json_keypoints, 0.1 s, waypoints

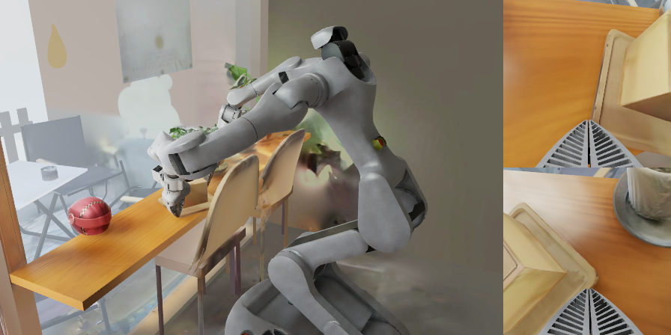R 583 -54 22, 18 32 -93, 42 -88 -23, 0. L 501 198 22, 35 -33 -88, -9 -94 32, 0. Base. Camera -551 1202 728, 54 -77 -34, -82 -58 0
{"right": {"points": [562.0, -93.1, 133.2, 579.3, -45.4, 23.9, 587.6, -63.0, 19.4]}, "left": {"points": [459.7, 238.0, 126.9, 500.3, 188.6, 24.9, 502.2, 207.4, 18.5]}, "base": [0.0, 0.0, 0.000]}

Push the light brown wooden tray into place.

{"right": {"points": [563.1, -90.5, 135.2, 579.7, -42.7, 26.0, 588.1, -60.2, 21.4]}, "left": {"points": [460.2, 238.5, 128.9, 500.2, 188.6, 26.9, 502.3, 207.4, 20.5]}, "base": [0.0, 0.0, -0.001]}
